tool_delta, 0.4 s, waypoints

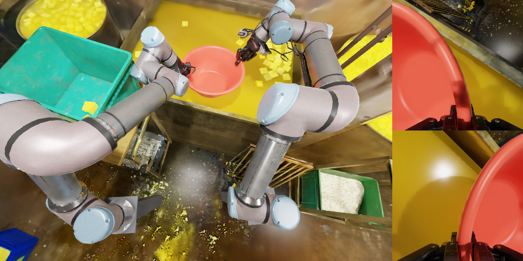R 257 696 656, -38 92 -9, -87 -39 -32, 18. L -41 698 551, 36 92 16, -88 39 -28, 17. Camera 953, 2 94 34, 100 -3 0

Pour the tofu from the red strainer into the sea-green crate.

R495466519500500500482 L494490536500500499483
